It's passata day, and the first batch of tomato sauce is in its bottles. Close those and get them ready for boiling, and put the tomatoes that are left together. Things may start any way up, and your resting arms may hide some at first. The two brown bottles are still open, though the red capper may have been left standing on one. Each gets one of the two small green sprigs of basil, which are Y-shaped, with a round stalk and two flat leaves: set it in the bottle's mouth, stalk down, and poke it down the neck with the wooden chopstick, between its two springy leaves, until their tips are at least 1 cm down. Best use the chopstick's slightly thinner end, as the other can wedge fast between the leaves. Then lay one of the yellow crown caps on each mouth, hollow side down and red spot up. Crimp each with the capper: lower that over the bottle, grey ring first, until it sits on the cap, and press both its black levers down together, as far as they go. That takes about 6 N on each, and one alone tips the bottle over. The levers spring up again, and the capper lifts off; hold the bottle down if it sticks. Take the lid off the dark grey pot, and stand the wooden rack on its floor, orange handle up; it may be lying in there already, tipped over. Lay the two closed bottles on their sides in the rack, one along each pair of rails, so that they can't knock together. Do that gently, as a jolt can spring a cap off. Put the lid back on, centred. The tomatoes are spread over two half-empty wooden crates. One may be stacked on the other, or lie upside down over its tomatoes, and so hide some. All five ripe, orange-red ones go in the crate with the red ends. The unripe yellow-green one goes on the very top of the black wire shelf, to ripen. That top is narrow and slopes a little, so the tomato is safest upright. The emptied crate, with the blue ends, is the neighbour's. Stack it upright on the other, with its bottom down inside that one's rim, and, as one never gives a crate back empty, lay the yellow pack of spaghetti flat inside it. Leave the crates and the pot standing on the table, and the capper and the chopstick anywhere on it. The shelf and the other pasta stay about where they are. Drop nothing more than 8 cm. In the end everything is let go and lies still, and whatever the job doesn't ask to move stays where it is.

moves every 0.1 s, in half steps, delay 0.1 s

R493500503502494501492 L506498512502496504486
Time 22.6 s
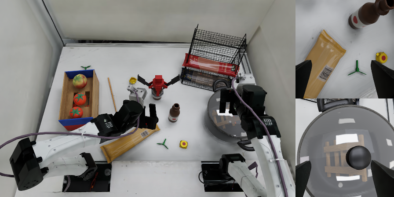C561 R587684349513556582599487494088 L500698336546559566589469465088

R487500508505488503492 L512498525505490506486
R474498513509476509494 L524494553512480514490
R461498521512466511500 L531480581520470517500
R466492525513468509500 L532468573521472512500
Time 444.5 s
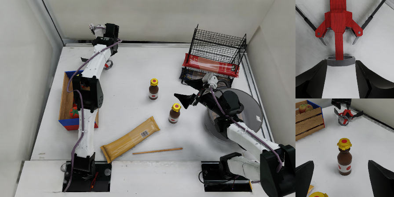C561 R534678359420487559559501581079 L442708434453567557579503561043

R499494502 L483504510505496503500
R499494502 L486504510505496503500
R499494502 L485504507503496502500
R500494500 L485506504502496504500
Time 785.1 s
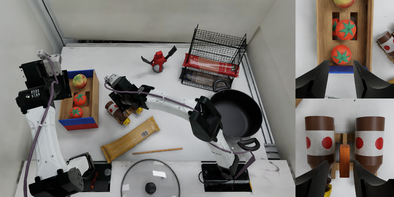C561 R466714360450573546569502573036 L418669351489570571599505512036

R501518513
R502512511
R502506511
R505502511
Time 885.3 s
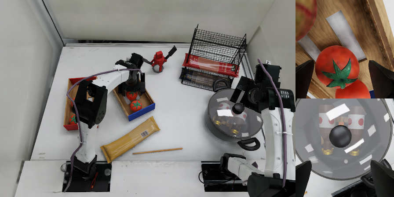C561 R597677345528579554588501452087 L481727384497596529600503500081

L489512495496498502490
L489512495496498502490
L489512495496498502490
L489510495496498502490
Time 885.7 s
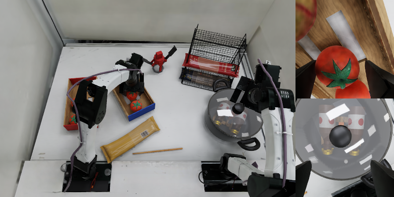C561 R597677345528579554588501452087 L480728384497596529600503500069

L491508496496498502490
L495504497497498500490
L498502496498498499490
L498500496498498499490
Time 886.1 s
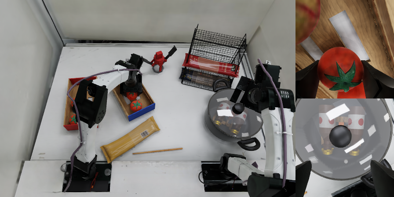C561 R597677345528579554588501452087 L479729384496596528600504501058

L498500496498500499490
L498500496498500499490
L498500496498498499505
hold
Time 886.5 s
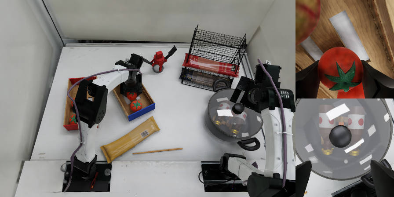C561 R597677345528579554588501452087 L479729384496596528600504501056

L498488496
L498474496
L501446496498500499500
L503416492
L505392496
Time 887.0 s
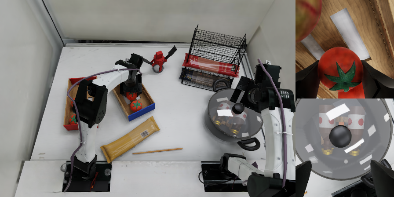C561 R597677345528579554588501452087 L479728383496596527600504501056

L505380496
L501392488
L499408484
L497436481
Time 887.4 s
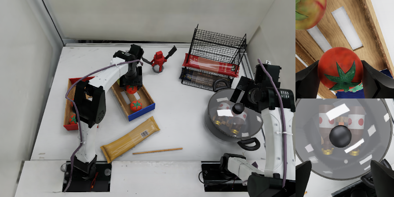C561 R597677345528579554588501452087 L480715385496596528600504501056

L498452482
L500462486
L503462492
L503462495
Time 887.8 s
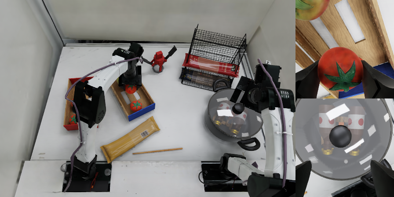C561 R597677345528579554588501452087 L479713383495597525600505501056

L505462496505500496500
L507462497507500497500
L507462497507500497500
L506462499508500496500
L502462501508498496500
L503462500508498496500
L504462501508500496500
L506462499508500496500
L504462501508500496500
L504462501508500496500
L504462501508500496500
L504462501508500496500
L504462501508500496500
L504462501508500496500
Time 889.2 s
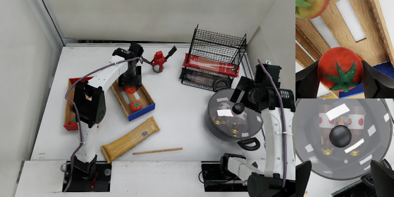C561 R597677345528579554588501452087 L479713383495597524600505500056

L503466502505498496500
L502476501
L501490498
L499500494
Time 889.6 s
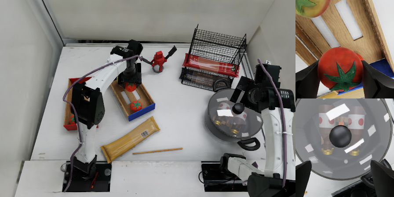C561 R597677345528579554588501452087 L479708384496596528600504501056

L501500496
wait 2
L492496497498492499500
L482492497498484499500
L465482498498470499500
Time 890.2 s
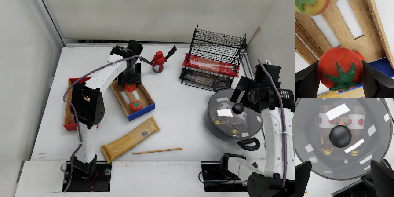C561 R597677345528579554588501452087 L479708383496596527600504501056

L450472494498458499500
L435468496498448499500
L429464494498442499500
L429474494498440499500
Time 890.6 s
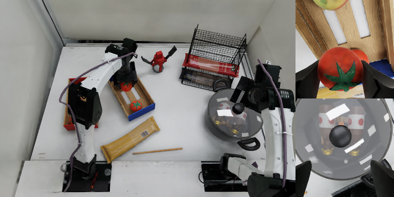C561 R597677345528579554588501452087 L473705383492597524598503518056

L431484491500438500500
L431494491499438502500
L429502487499438502500
L428510484496438502500
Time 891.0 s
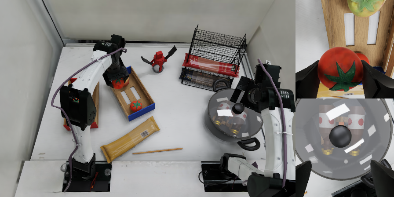C561 R597677345528579554588501452087 L463701383487596523589501545056

L428514481493438503500
L428514484493438503500
L429512482495438504500
L426512480495438504500
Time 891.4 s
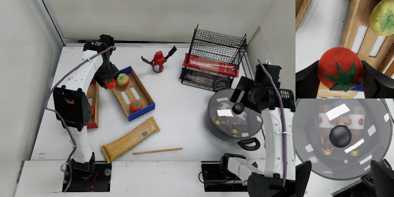C561 R597677345528579554588501452087 L453701383482597518573501568056

L427512478495438504500
L426510480495438504500
L426512480495438504500
L427514478493438503500
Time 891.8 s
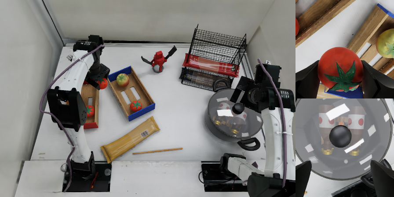C561 R597677345528579554588501452087 L443701382477597513550500586056

L428514477493440503500
L430514475492440504500
L432514475492442504500
L450512477492456504500
